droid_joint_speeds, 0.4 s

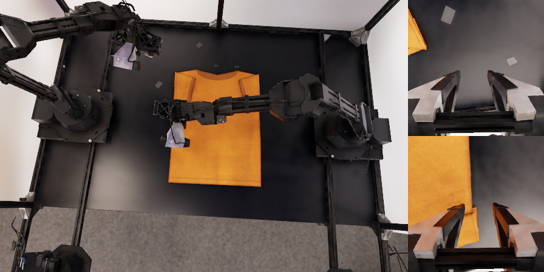R joints 3 48 -31 -23 60 -76, 40 144 36, 32 25 -91, -2 96 26, 35. L joints 42 -8 36 4 59 139, 207 250 120, 9 0 -100, 16 99 1, 35. Camera -283 21 928, 26 1 -97, 6 -100 1

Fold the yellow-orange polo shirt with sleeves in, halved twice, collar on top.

[0.01, 0.01, -0.01, -0.02, 0.00, 0.01, 0.41, 0.00, 0.00, 0.00, 0.00, 0.00, 0.00, 0.40]
